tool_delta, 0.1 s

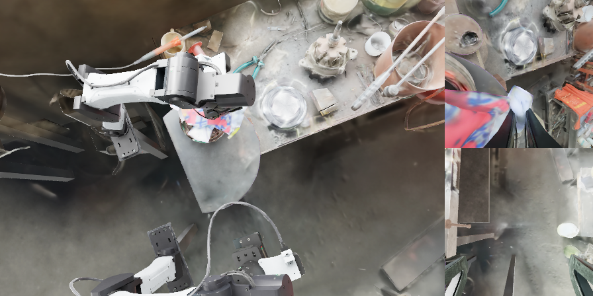R 105 773 -157, 46 87 18, 38 -1 -92, 98. L 38 759 210, 44 88 16, 85 -47 22, 11. Camera 1084, 0 99 13, 100 0 0

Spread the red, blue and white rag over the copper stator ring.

R500500500500500500500 L499499498499500500489
